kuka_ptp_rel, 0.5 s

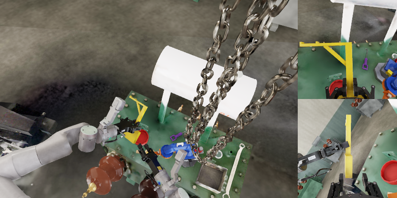R joints 14 15 -50 -101 73 10 -6, 413 150 185, 56 82 -8, 48 -40 -78, 41. L joints -53 79 64 -119 -105 23 21, 491 230 217, 74 -36 -56, -27 -93 24, 14. Camera 149 0 1107, 47 22 -86, 43 -90 0

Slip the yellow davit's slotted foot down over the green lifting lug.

R: PTP_REL {A1 0.81, A2 -2.74, A3 -0.84, A4 3.31, A5 -0.23, A6 -1.03, A7 1.92}
R: GRIP(39.8)
L: GRIP(0.0)
